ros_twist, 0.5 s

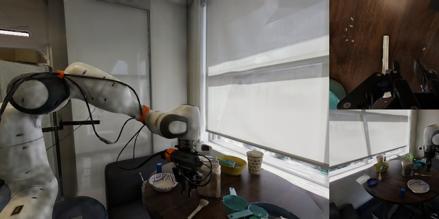R 498 -63 78, -6 -4 -100, -41 91 -1, 28. Camera 154 -572 460, 44 89 -8, 90 -44 -1

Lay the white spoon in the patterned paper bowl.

twist: {linear: {x: 0.013, y: -0.037, z: -0.003}, angular: {x: 0.02, y: -0.05, z: 0.01}}
gripper: {position: 0.027}
